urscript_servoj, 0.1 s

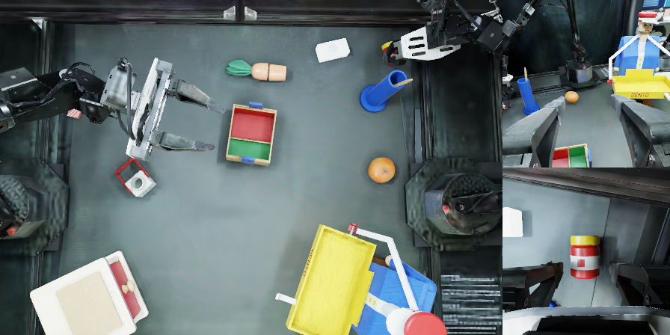R joints -83 6 38 29 36 -26, 338 -361 27, 19 30 -93, 24 -94 -26, 50. L joints 39 -5 39 69 -61 -52, 117 41 273, -27 -96 -1, -96 27 2, 49. Camera -7 3 835, 11 -4 -99, -1 -100 4
servoj([-1.4405, 0.1116, 0.6581, 0.4980, 0.6212, -0.4551]) # right
rq_move(58) # right
servoj([0.6877, -0.0945, 0.6779, 1.2005, -1.0696, -0.9030]) # left
rq_move(60) # left

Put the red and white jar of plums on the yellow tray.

servoj([-1.4348, 0.1183, 0.6665, 0.5102, 0.6096, -0.4758]) # right
rq_move(57) # right
rq_move(57) # left
